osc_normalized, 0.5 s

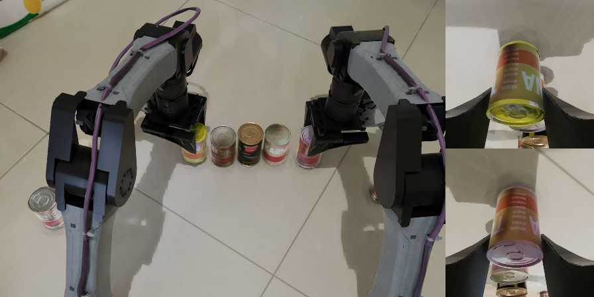R 388 -159 69, -4 -1 -100, -100 -6 4, 53. L 391 84 72, -1 1 -100, 96 -27 -1, 53. Camera -102 21 806, 54 0 -84, 1 -100 0

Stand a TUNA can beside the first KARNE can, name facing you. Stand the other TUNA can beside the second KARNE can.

[0.010, 0.028, -0.040, 0.000, 0.000, 0.000, 0.71, 0.003, -0.021, -0.054, 0.009, 0.001, -0.004, 0.73]
